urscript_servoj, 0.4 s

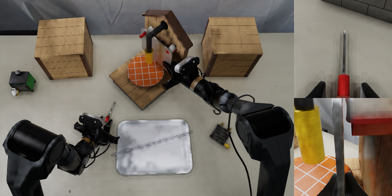R joints 15 126 -65 -37 -50 24, 501 -61 128, 72 66 -20, 67 -74 0, 4. L joints -24 116 -18 -4 -60 -2, 328 164 11, 79 -29 -54, -34 -94 0, 29. Camera 4 6 852, 45 0 -89, 0 -100 -1
servoj([0.2590, 2.2025, -1.1366, -0.6522, -0.8649, 0.4154]) # right
rq_move(244) # right
servoj([-0.4248, 2.0241, -0.3108, -0.0653, -1.0523, -0.0350]) # left
rq_move(179) # left

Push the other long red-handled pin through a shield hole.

rq_move(255) # right
servoj([-0.4252, 2.0400, -0.3326, -0.0660, -1.0572, -0.0338]) # left
rq_move(186) # left
